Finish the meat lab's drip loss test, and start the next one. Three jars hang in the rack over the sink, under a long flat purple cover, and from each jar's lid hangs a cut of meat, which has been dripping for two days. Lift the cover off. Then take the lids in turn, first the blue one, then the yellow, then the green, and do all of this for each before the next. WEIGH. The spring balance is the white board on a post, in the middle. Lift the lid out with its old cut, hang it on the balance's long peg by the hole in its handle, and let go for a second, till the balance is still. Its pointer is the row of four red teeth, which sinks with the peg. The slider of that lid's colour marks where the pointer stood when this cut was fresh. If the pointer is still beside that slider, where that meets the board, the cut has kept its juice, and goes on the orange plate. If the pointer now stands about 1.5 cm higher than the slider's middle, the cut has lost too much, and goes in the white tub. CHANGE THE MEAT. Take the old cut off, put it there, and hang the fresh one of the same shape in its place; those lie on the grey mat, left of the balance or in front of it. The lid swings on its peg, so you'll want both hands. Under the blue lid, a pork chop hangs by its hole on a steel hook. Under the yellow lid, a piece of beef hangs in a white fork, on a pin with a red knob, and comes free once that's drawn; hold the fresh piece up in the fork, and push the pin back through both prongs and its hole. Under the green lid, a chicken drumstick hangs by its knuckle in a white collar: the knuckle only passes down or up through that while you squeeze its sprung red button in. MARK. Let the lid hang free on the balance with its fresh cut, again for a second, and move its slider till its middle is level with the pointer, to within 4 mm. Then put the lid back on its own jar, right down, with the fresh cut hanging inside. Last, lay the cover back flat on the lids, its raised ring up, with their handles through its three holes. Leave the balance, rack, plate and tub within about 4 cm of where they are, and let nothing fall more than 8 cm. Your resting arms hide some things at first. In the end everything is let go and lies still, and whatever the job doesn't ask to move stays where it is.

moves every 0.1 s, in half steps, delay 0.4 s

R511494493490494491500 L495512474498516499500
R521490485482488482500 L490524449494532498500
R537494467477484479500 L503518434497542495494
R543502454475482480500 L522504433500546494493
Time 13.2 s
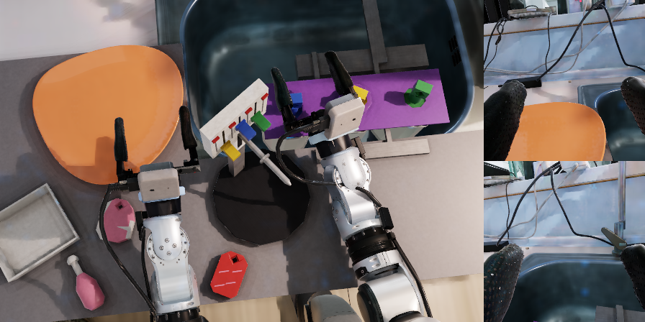C575 R521671334463477590591511540078e550675249 L469668313486480597598511516078e482679222

R545508455474482482492 L538500434498546493500
R540506462474480482492 L546498434497546495500
R529502479482488490495 L535496458499530496500
R528504483482490490500 L538496457499530496500
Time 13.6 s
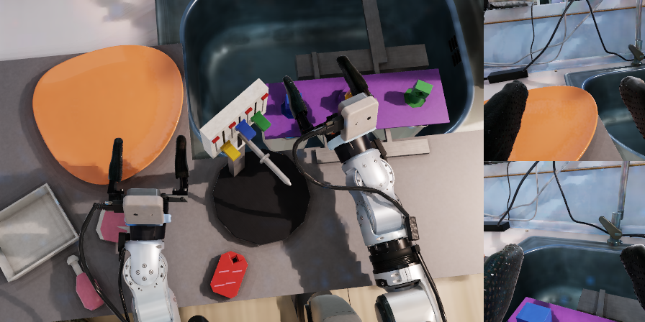C575 R528673329455495589589503546078e558677245 L469674303508485598599510493072e478680213

R534508483479490487500 L544502448497534495500
R533506487483492489500 L534502456497526497500
R533506487480490490500 L538500455497528495500
R537506486479490487500 L543504446495534496500
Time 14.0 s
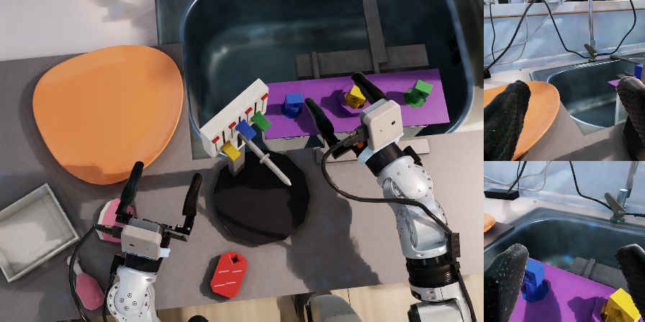C575 R532674325447510584585500553070e567677242 L475674294528486595596508473072e475680206

R534502489484494489500 L534504456495528496500
R530500490484492491500 L534502456497530495500
R534498491481490486500 L543504446495534494500
R533496495484492489500 L532504455495526496500
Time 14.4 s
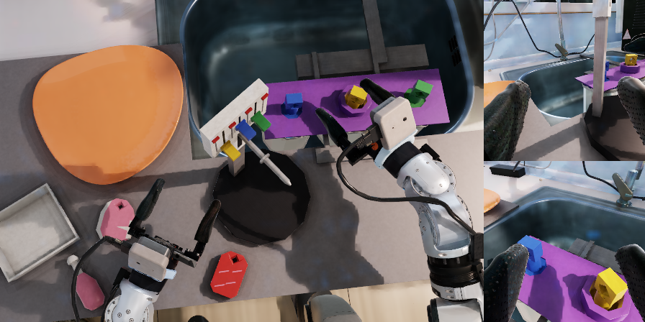C575 R537676322443525578580498559070e573674244 L483675286545487588589506456072e474680201

R529502494482494490500 L531500457497526497500
R529502494484494491500 L529504459497526497500
R531500495484494489500 L530506457495524496500
R525500495489496495500 L519502470497516497500
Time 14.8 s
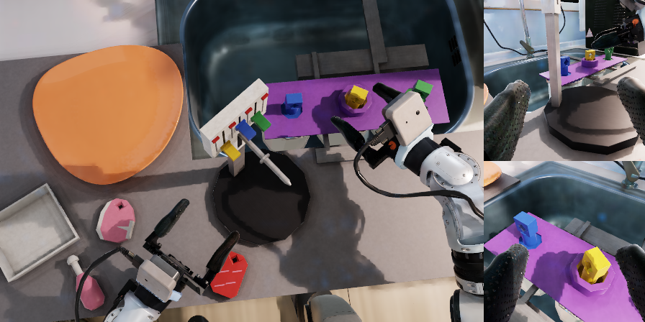C575 R542677320441540570575496566070e579669246 L491676276563489577578503437072e472678196

R526498495485494494500 L509500484499508498500
R531498495484494491500 L500502494
R533498495484494489500 L495502496
R522498496489498495500 L495502496
